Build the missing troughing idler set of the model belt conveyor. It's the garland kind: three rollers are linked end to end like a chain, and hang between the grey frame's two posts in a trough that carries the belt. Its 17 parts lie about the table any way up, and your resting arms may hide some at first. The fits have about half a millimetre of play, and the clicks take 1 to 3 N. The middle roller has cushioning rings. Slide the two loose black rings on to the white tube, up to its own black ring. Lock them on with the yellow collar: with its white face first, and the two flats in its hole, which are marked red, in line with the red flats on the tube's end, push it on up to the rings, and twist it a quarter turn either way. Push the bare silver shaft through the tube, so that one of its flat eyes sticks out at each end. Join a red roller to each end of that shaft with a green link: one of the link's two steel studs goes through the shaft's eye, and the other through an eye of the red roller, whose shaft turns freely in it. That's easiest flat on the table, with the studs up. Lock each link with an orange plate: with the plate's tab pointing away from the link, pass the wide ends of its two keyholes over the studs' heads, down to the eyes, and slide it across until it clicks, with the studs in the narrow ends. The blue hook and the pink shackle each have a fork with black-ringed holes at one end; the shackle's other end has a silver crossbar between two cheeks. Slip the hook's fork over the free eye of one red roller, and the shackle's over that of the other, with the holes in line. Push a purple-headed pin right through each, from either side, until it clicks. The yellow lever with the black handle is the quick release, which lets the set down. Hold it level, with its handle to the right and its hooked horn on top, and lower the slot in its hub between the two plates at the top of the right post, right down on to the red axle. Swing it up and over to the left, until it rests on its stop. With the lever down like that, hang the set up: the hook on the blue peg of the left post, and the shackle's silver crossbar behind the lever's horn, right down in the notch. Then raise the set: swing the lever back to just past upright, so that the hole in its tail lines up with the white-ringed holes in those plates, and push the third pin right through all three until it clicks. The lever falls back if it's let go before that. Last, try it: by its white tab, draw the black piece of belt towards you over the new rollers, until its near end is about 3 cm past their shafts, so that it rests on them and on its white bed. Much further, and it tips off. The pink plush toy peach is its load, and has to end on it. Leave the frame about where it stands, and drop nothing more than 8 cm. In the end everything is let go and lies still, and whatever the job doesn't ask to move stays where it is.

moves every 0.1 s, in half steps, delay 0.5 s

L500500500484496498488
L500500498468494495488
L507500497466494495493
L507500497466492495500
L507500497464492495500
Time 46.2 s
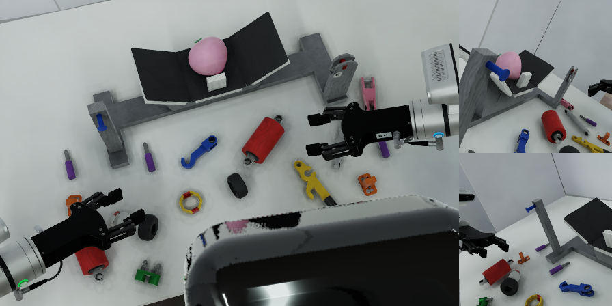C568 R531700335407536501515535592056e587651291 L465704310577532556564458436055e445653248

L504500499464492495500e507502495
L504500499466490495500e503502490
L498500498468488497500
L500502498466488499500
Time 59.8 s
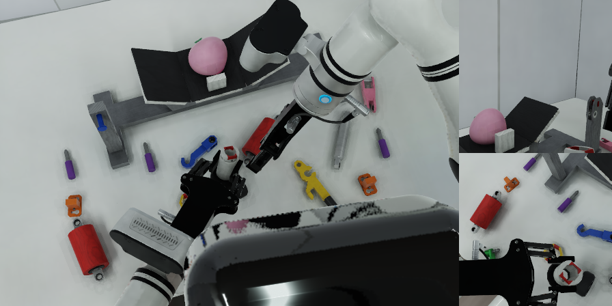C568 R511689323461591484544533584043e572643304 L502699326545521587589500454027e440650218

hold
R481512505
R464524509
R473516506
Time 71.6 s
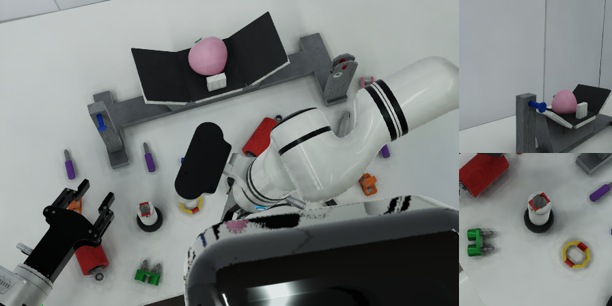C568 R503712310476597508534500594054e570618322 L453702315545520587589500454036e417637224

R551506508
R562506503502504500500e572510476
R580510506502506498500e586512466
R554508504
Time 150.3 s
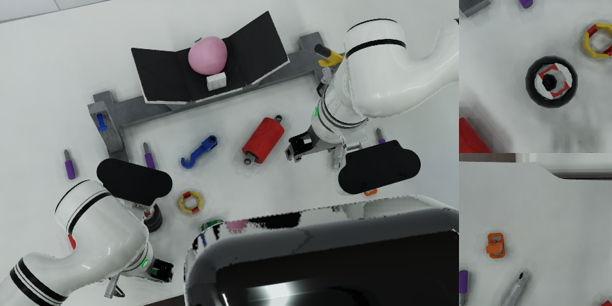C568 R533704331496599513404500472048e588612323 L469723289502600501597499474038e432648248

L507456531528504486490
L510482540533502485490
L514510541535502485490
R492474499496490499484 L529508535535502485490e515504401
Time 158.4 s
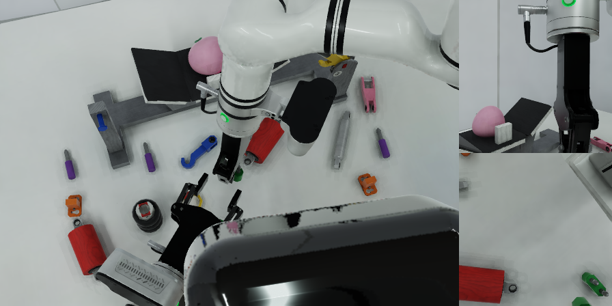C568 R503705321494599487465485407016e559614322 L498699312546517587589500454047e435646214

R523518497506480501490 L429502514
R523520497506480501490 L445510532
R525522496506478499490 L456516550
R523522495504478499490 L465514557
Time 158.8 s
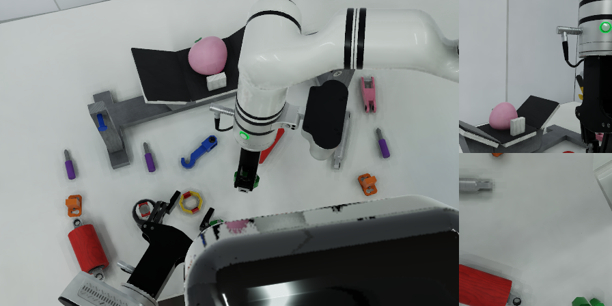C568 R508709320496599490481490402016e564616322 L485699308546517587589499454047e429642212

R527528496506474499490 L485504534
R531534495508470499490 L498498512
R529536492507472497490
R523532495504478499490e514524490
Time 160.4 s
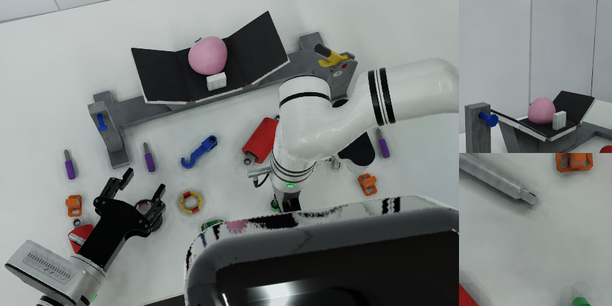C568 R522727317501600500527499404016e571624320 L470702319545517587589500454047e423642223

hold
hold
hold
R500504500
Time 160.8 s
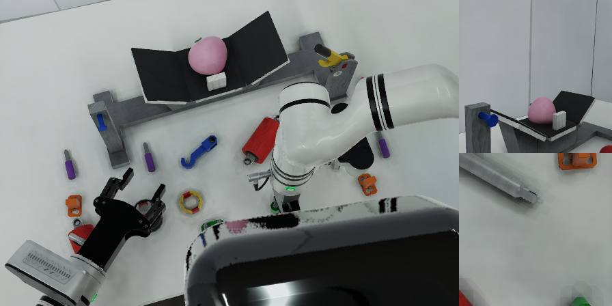C568 R522729316501600500528500404016e570625319 L470702319545517587589500454047e423642223

R500508500
R500510500
R500508500
R500506500
R500506500
R500504500
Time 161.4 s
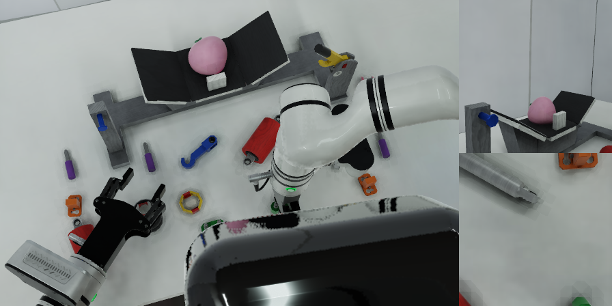C568 R522730316501600500528500404016e570625319 L470702319545517587589500454047e423642223

R500500500
hold
R500498500
hold
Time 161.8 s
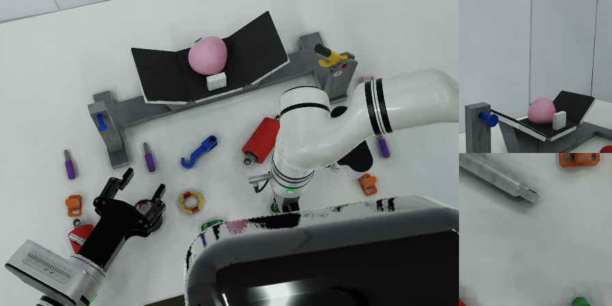C568 R522731316500600500528500404016e570626318 L470702319545517587589500454047e423642223

hold
hold
hold
R502500502500500500514
R500500500500500500511
R500500500500500500508
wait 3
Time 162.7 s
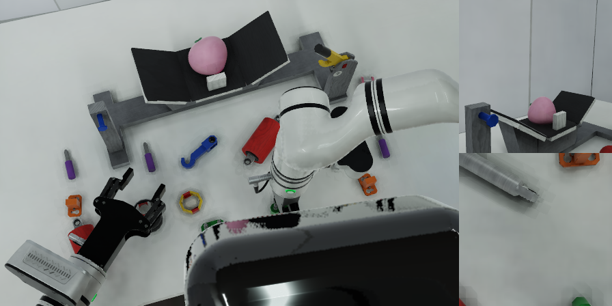C568 R522731316501600500528500404017e570626318 L470702319545517587589500454047e423642223

R500470500
R500440500
R505424509502502500500
R510420514502504498500
R527448536507516497475
R541474553512526498475
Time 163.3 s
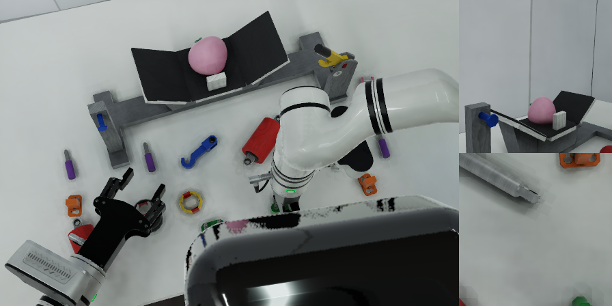C568 R522729316500600500528500404026e571624319 L470702319545517587589500454047e423642223

R538488542510522498487
R538496544508522499500e535504497
R543502551510528500500e541508494
R540504540508522499500
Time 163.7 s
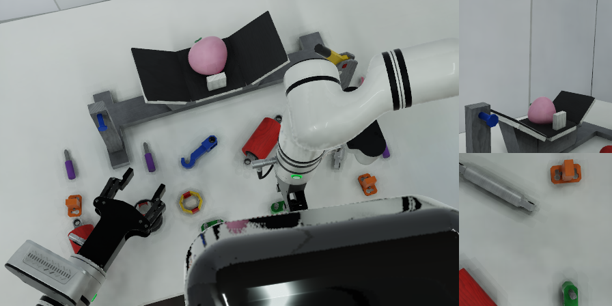C568 R524714319501600502523502403014e575618323 L470702319545517587589500454047e423642223

R535506538508520501500
R536510544510524501500
R536510542510522500500
R519506521504510501500
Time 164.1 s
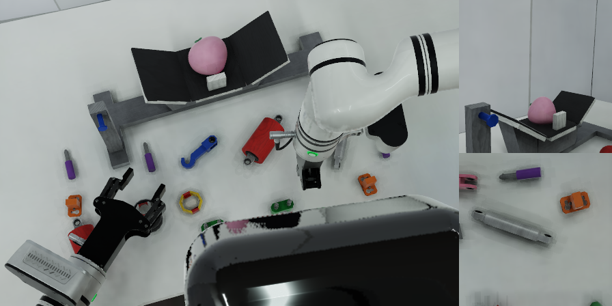C568 R533713329503600509504509400000e581616323 L470702319545517587589500454047e423642223

R516508517504508501500
R517510519504512501500
R519510519504510501500
R516506517504508501500
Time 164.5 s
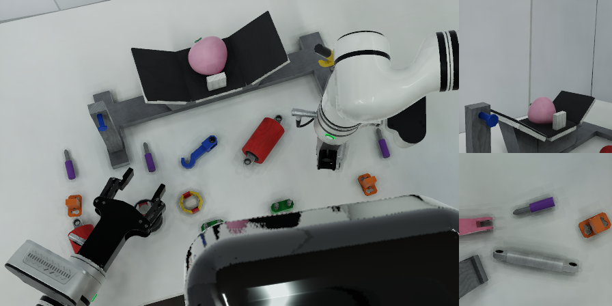C568 R539714337504599515489516402000e586617322 L470702319545517587589500454047e423642223

R514506514504508501500
R510506512502506500500
R509504509502506500500
R507504509
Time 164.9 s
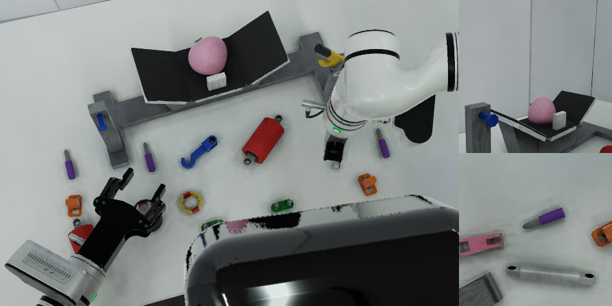C568 R542716340504598517482518403000e589618321 L470702319545517587589500454047e423642223

R509504509502504500500
R509504509502504500500
R507502507
R504502503
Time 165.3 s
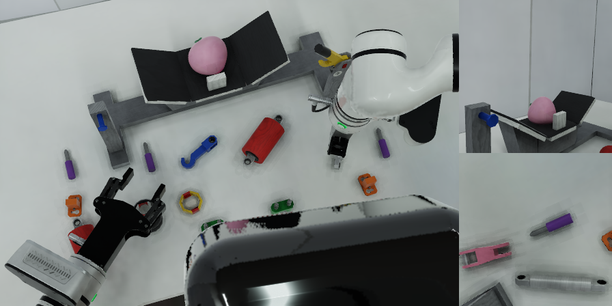C568 R544717342505598519478520405000e590618321 L470702319545517587589500454047e423642223

hold
hold
hold
R515514508
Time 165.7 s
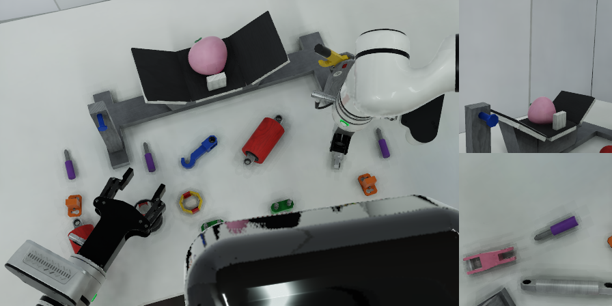C568 R546717344505598520476521405000e591618320 L470702319545517587589500454047e423642223

R527522512
R531522511500502498500
R519514509
R510516503
R504518503
R500518498
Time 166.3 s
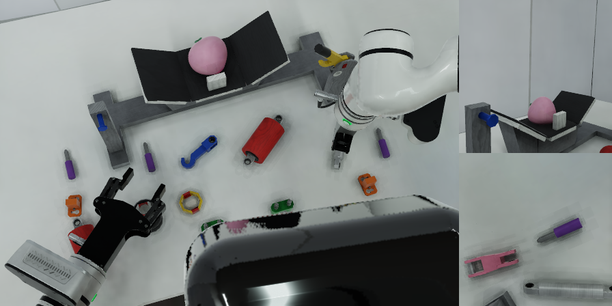C568 R548720345505598520476521405000e592619320 L470702319545517587589500454047e423642223

R498514498
R500512498
R500512500
R500508500
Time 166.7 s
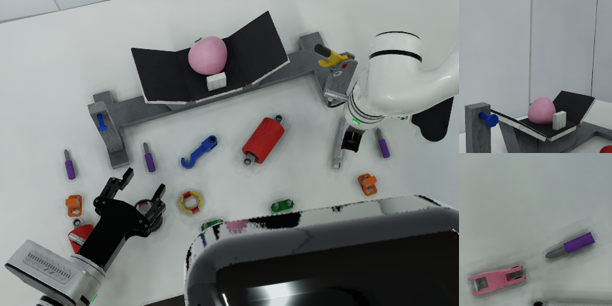C568 R551723347506598520475521406000e594620318 L470702319545517587589500454047e423642223

R498508498
R500510500
R498508498
hold
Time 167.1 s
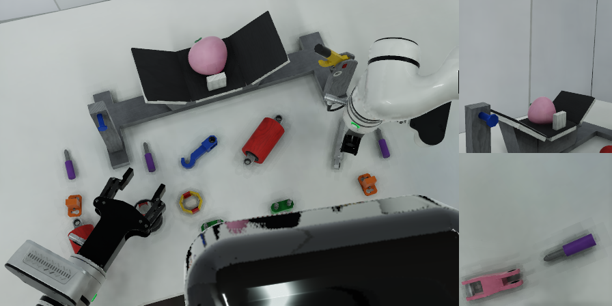C568 R551726347506598520475521406000e593622318 L470702319545517587589500454047e423642223

hold
hold
hold
R500502500
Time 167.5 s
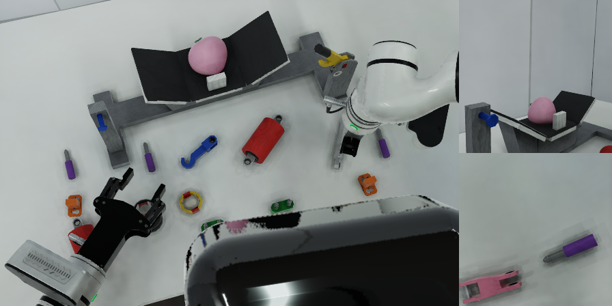C568 R551727347506598520475521406000e593623318 L470702319545517587589500454047e423642223

hold
R500504500
R500504500
R500504500
R500504500
hold
R500500500
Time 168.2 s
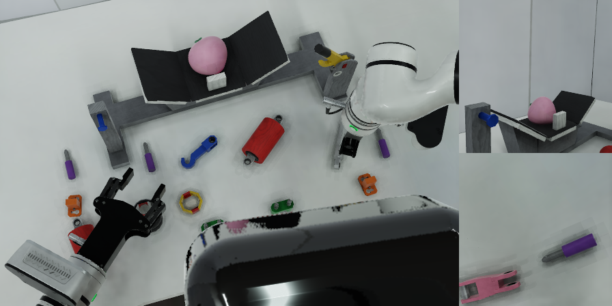C568 R551728347506598520475521406000e592623317 L470702319545517587589500454047e423642223

hold
R500498500
R500496500
hold
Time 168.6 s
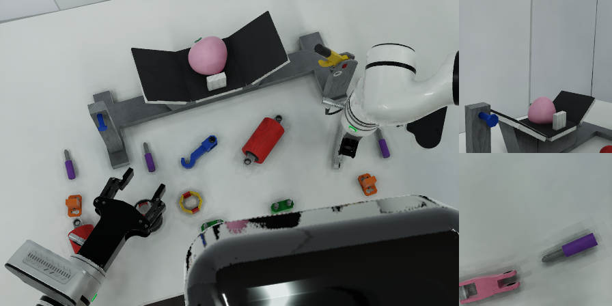C568 R551728347505598520475521405000e592623317 L470702319545517587589500454047e423642223

hold
hold
R496498501
R494500499
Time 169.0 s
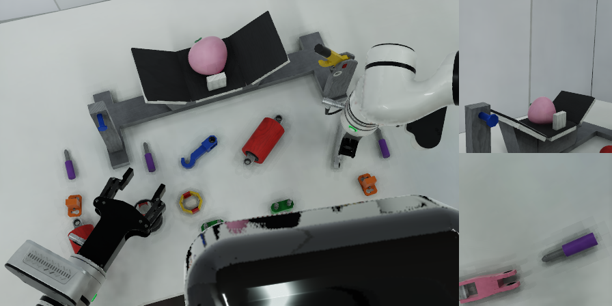C568 R551728347506598520475521405000e592623317 L470702319545517587589500454047e423642223

R492500501
R490500502
R488500502
R486500502
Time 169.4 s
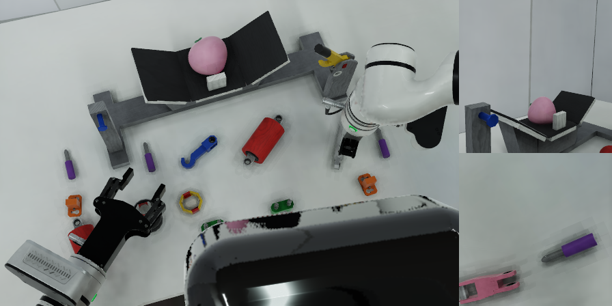C568 R551728347506598520475521405000e592623317 L470702319545517587589500454047e423642223

R488500502
R488500502
R492500501
R490500500
